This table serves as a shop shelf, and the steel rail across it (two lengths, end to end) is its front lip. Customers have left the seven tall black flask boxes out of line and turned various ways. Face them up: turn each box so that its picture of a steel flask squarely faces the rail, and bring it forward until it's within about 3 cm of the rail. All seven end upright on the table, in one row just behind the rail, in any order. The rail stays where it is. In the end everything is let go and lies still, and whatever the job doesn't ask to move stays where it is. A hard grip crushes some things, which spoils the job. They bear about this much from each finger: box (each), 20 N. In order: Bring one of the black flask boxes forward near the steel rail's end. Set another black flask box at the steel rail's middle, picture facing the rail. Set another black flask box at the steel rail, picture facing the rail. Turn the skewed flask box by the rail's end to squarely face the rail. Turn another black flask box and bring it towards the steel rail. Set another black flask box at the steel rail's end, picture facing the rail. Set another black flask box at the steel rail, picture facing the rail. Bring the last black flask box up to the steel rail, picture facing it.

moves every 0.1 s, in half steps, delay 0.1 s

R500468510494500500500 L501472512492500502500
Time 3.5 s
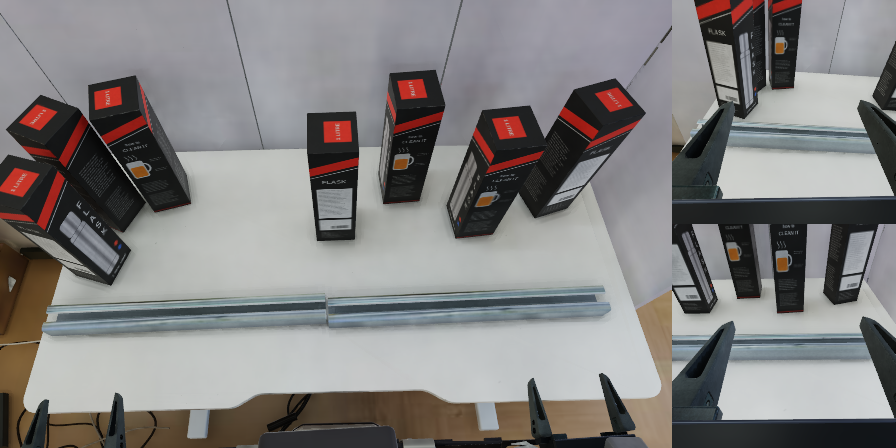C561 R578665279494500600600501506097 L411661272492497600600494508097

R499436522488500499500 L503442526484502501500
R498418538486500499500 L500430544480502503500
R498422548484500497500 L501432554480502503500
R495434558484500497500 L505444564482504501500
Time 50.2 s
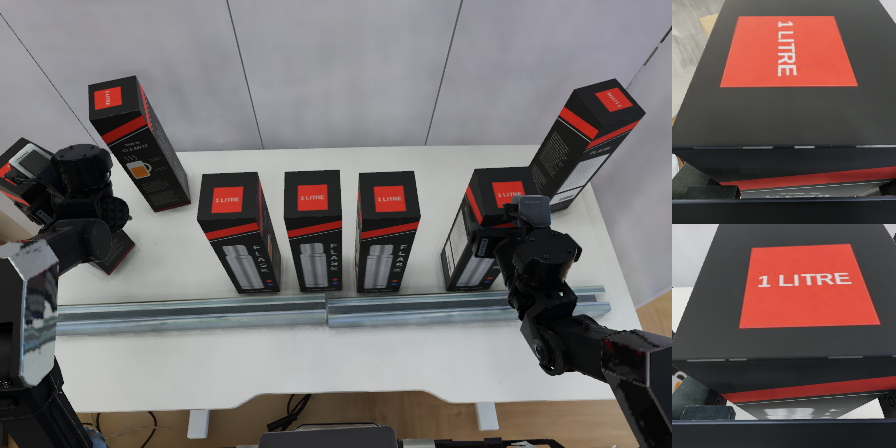C561 R563658346497527596600500503087 L371658357416527546548501588084

R494510502 L498510496
R494510502 L498506496
R496510500 L498504496
R496508500 L498504496
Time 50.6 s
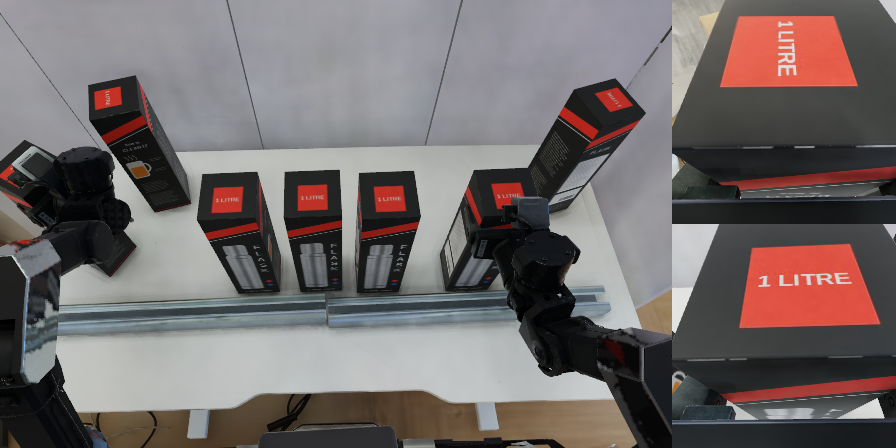C561 R563659346497527596600500503087 L371660357416528546548501588084

R496508500 L498504496
R496508500 L500504498
R496508500
R498508500
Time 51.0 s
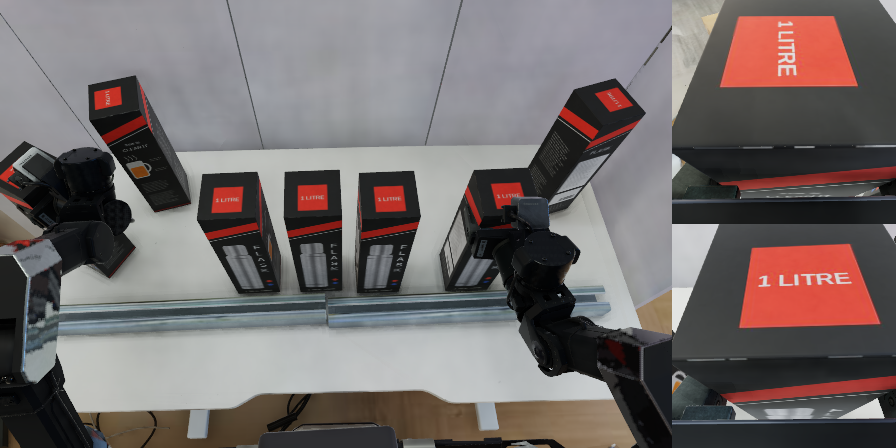C561 R563659346497526596600500503087 L371660357415527545547502588084

R498508500
R498508500
R500506498
R500506498
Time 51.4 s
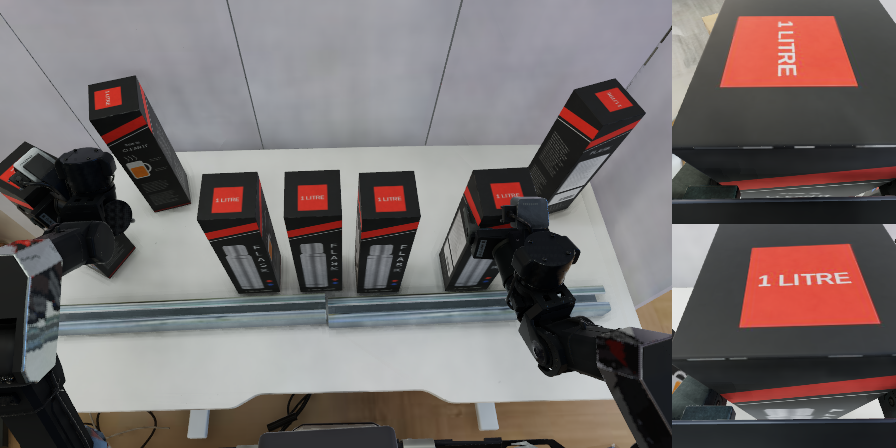C561 R563659346496526596600500504087 L371660357415527545547502588084

R500504498
R500504500
R500504500
R500504498
R500504498
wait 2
R498502500498500500514 L498500500500500500514
R498502500498500500511 L500500500500500500514
R500500500500502498507 L500506500498500500508
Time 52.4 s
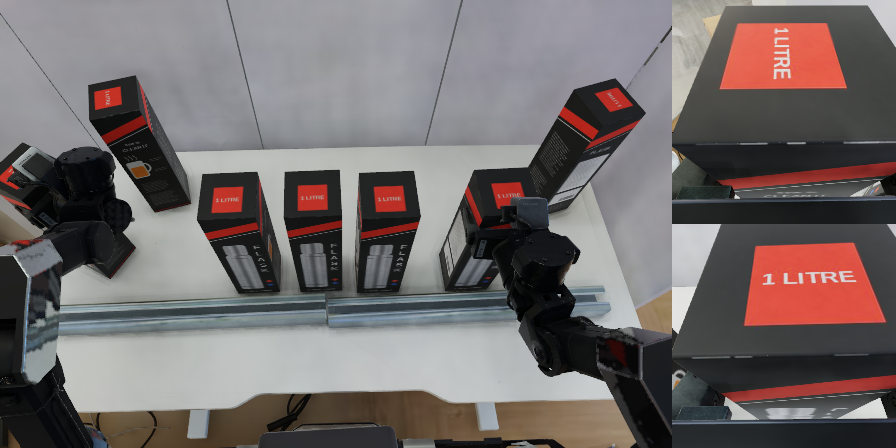C561 R562659346496527596600500504092 L371658357414526545546500589092

L500514500
L500514500
L500512500
R504498490 L510508494
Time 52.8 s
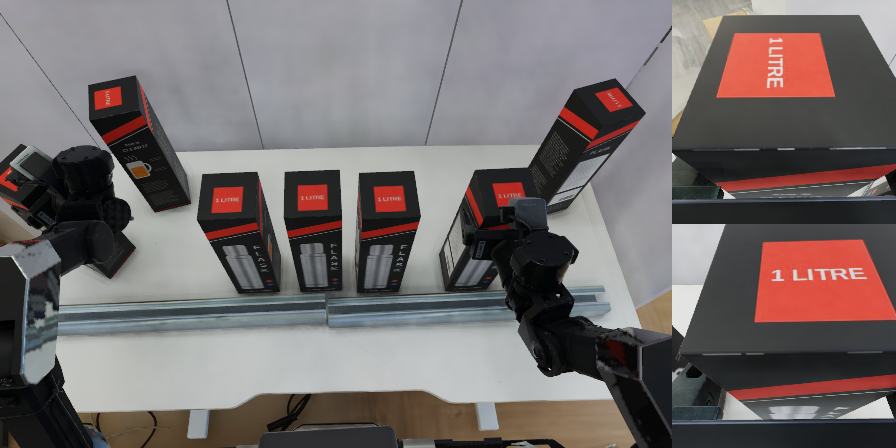C561 R562659346496527596600499504096 L371658357414526545546500589096

R507498480500504500500 L522502491
R506492456 L543498480
R503492434 L557490471
R504490424 L566488465
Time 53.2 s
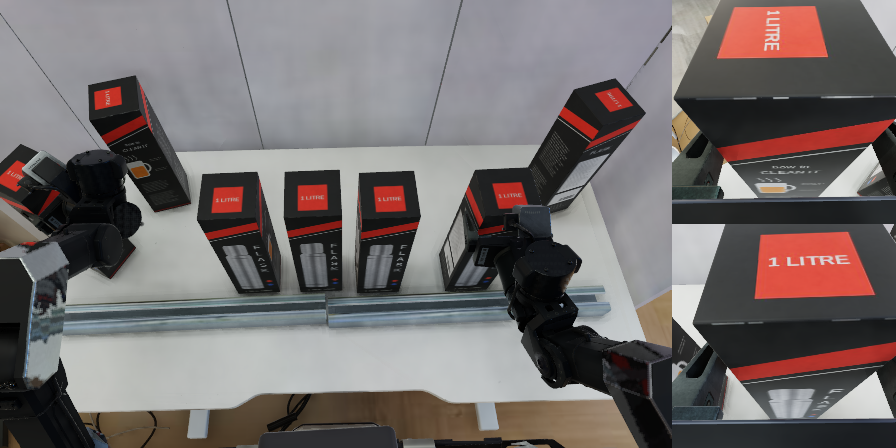C561 R563658341498526596600499502096 L376659354414526544546501589096

R506490422 L566488465
R505494448 L543492476
R529496473498488500500 L538484502496512496500
R559504485494480500500 L541474516494518492500
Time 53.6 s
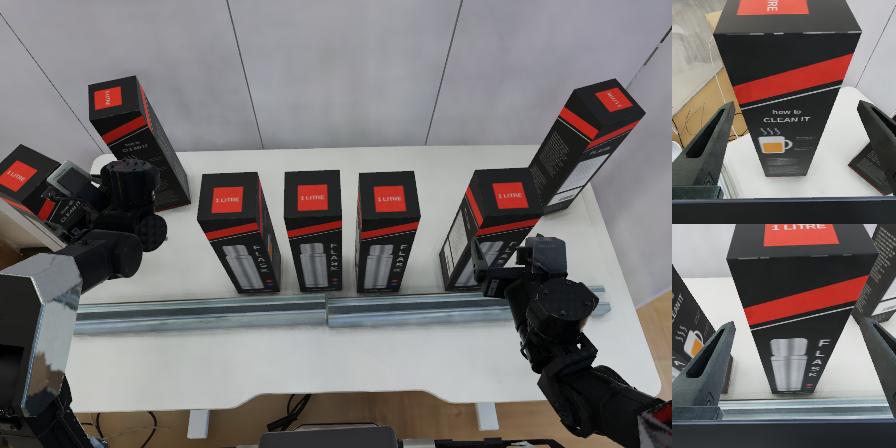C561 R563656329494526596600500506096 L387658349415527545548502588096

R573498488498490500500 L539468520500516494500
R576498498498492500500 L537464524500516494500
R578502506496488500500 L537468530496518494500
R580500512496494500500 L535468530498516494500
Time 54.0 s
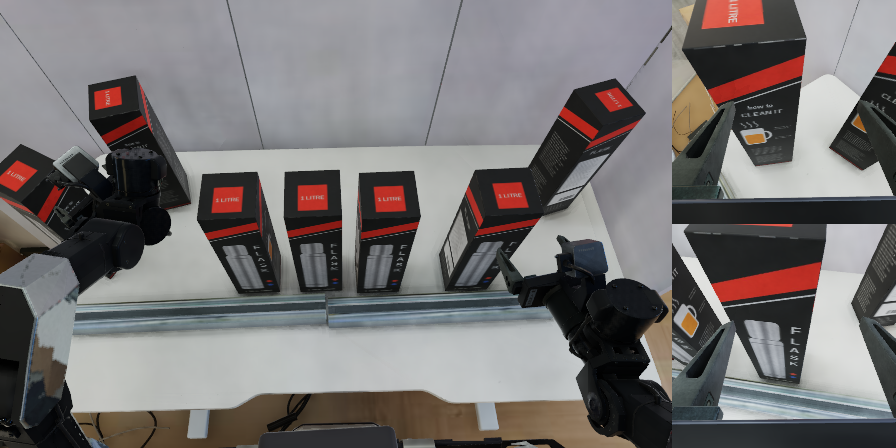C561 R574657327479529593598500522096 L394653353423533554558501582096

R575502522498494500500 L531470532498518494500
R575504532498492500500 L528472537494520496500
R571506531496496500500 L522474533496516496500
R564504537498496500500 L520476535498518496500
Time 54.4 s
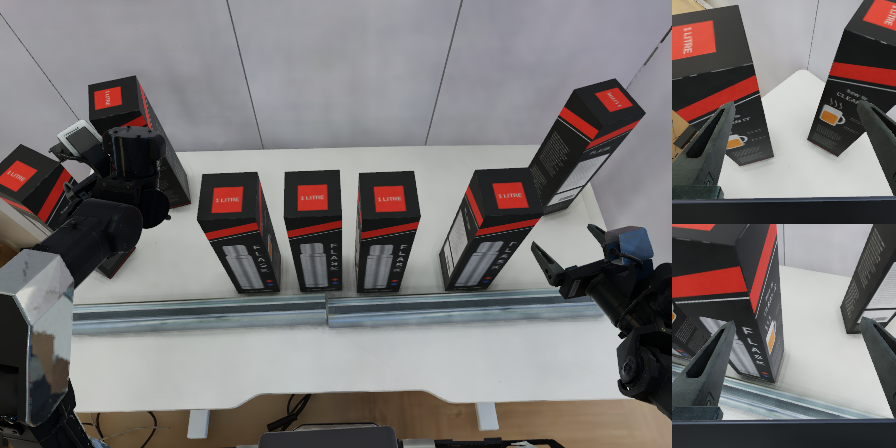C561 R587657331472530591596500530096 L400647360432537563568500574096

R560502545500496500500 L518476539496520498500
R556506545498498500500 L510478535498516498500
R552506547 L502480534498516498500
R551502555500498500500 L500482538496518498500
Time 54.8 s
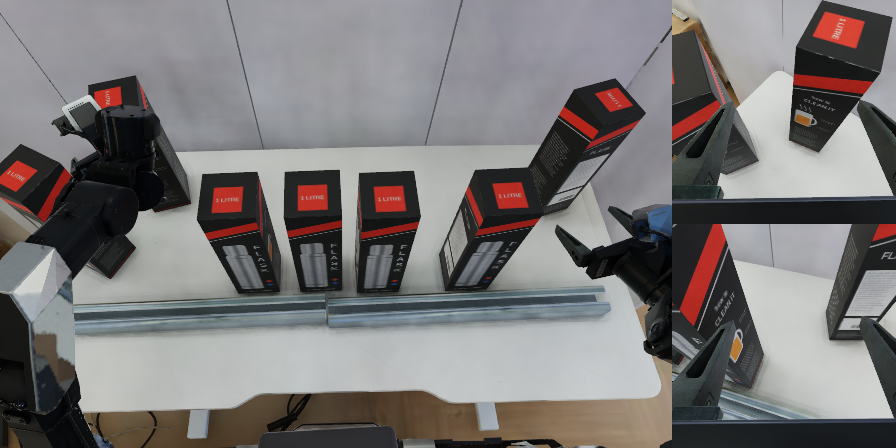C561 R597657339469530590594500533096 L405642367442540571578500563096

R546502550 L498484534498516498500
R544504552500500502500 L494486534498516498500
R543502558502502502500 L490488538496518498500
R541504554 L488490533498514498500
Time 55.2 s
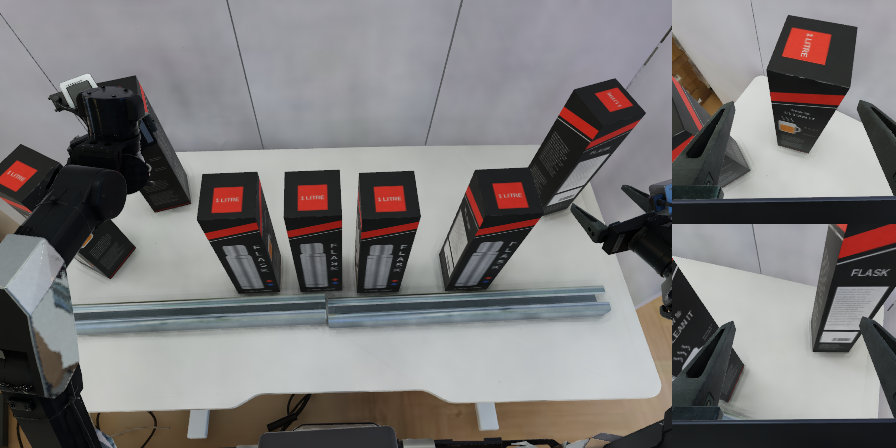C561 R606657350467529590594500534096 L406639374454543577586500551096

R539506554 L486492533498514500500
R539502556502504500500 L486494535498518500500
R538502552 L482496533500514498500
R525504531 L485498519500506500500
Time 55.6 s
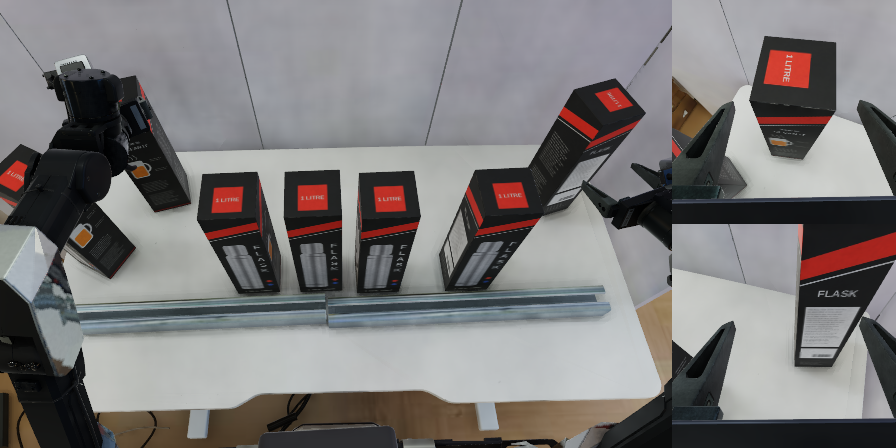C561 R613657360468528591594500533096 L405638381464544582592500540096

R521502525500502502500 L489500515498506500500
R521502525 L493500516498510500500
R521502525500504500500 L487500517500508500500
R519504521 L487502513500504500500
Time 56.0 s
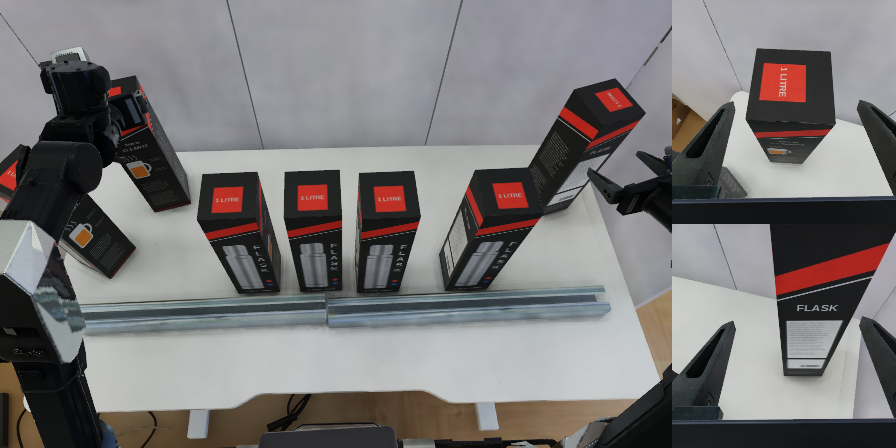C561 R616657366469527591595500533096 L404637385470545584594500534096

R515502517 L490502510500504502500
R513504515 L492502510
R511504513500502502500 L492500510500504500500
R511504511 L494500510
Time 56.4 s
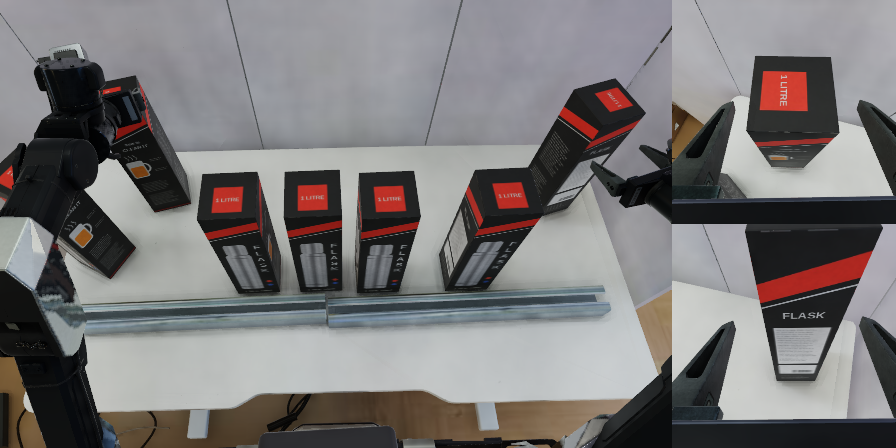C561 R619657369469527591595500532096 L403637387473545585595500531096

R513502511 L490500508498502500500
R512502509 L494500506
R508502504 L494500504
R504504500 L494502500
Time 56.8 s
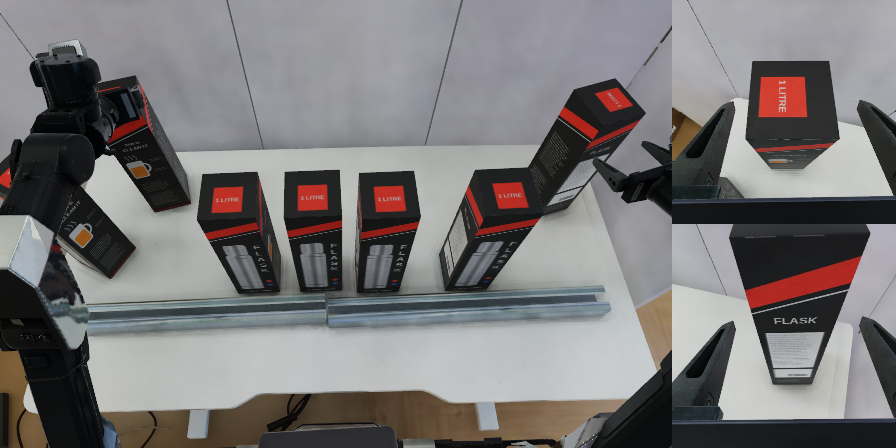C561 R620657371470527592595500531096 L403637388474545585596500529096

R504502500 L494502500
L494500500
R504502500 L496498500
hold
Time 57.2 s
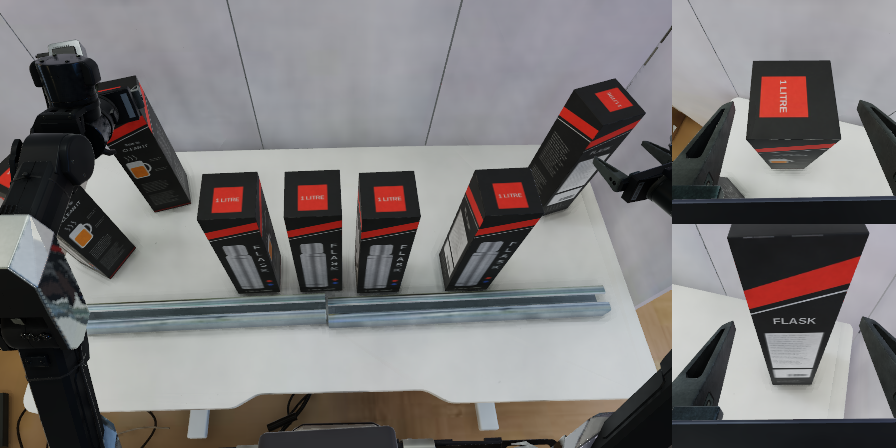C561 R620657371470527592595500531096 L402638388474546585596500529096

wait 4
R489502515 L496516506502502500500
R477504529502498500500 L494530510
R468506548 L489552515
R471508557 L493556522
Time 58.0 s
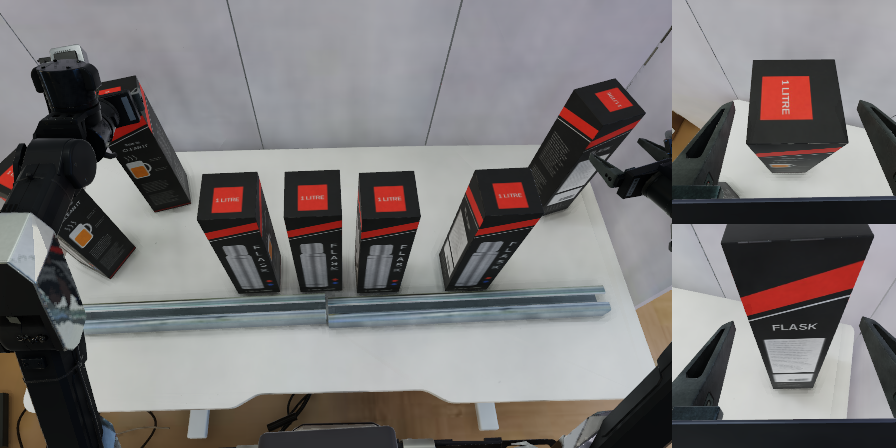C561 R619658375470527592595501531096 L401641390475544586596500528096

R477506553 L493554522
R484502531 L495538514
R487500525 L498528510
R489500525 L498524510
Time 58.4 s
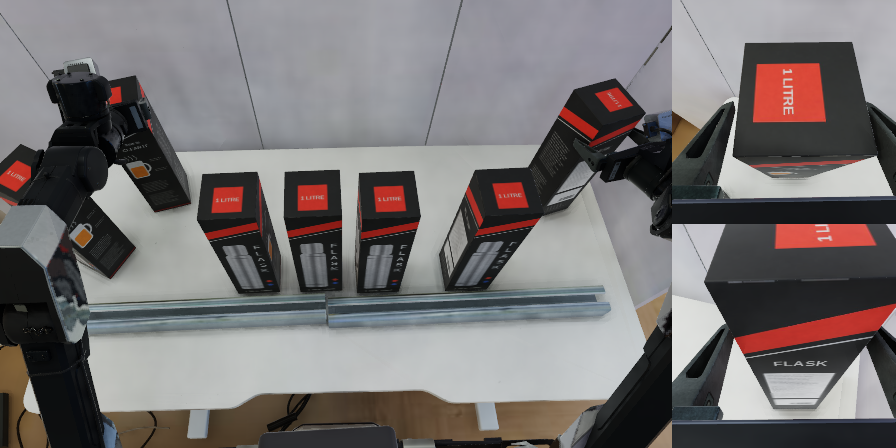C561 R616659383470526592595500531096 L400649393475545586596500528096

R487502527 L498524510
R489504521 L498526510
R491502518 L498524508
R491502516 L500518508
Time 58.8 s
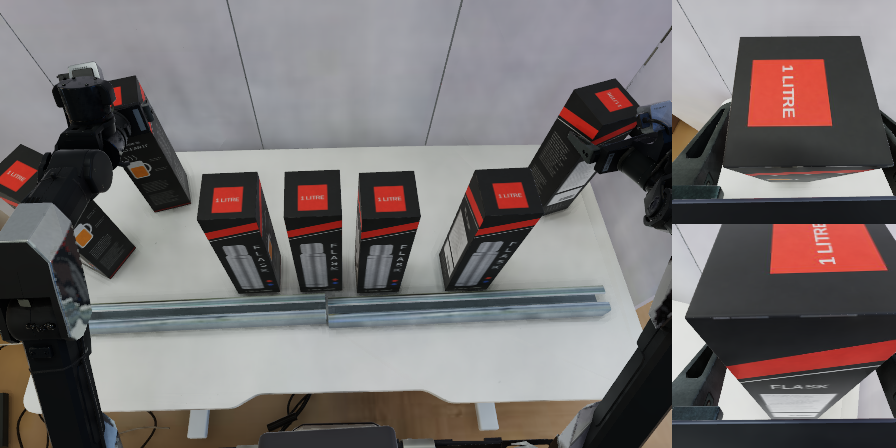C561 R615659388470526592595500531096 L400653395475545586596500528096

R491502516 L498516508
R491502516 L498516508
R491500514 L498514506
R494500508 L500510504
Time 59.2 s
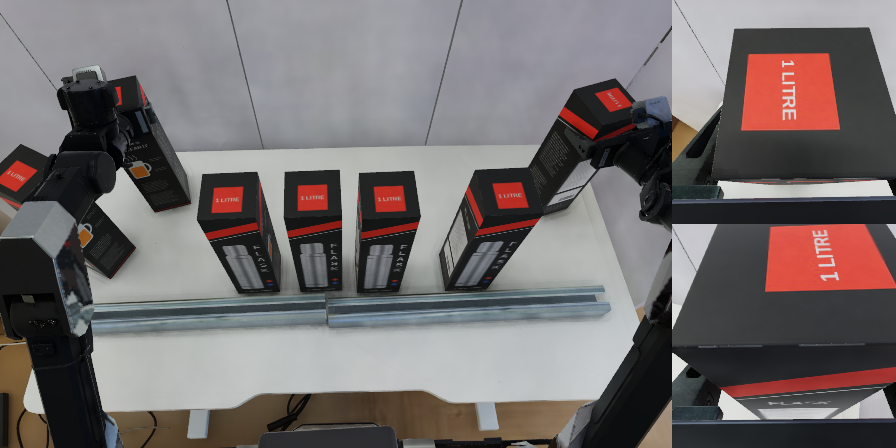C561 R614660390470526592595500531096 L399655396475545586596500528096

R494500504 L502506502
R496500502 L502504500
R496500502
R496500502
